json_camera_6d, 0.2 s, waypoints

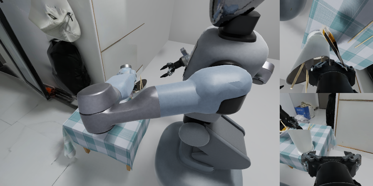R 155 -149 1085, -81 38 45, 11 -65 75, 103. L -64 -11 1000, 0 23 97, -100 9 -2, 5. Camera 775, 0 -75 -67
{"right": {"position": [0.155, -0.149, 1.085], "rotation": [-0.582, -0.654, -0.484, 0.108, -0.652, 0.751], "gripper": 0.103}, "left": {"position": [-0.064, -0.011, 1.000], "rotation": [0.090, 0.968, -0.232, -0.996, 0.089, -0.017], "gripper": 0.005}}

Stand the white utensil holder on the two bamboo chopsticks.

{"right": {"position": [0.155, -0.149, 1.085], "rotation": [-0.582, -0.654, -0.484, 0.108, -0.652, 0.751], "gripper": 0.103}, "left": {"position": [-0.062, -0.018, 0.999], "rotation": [0.083, 0.971, -0.222, -0.997, 0.082, -0.013], "gripper": 0.000}}
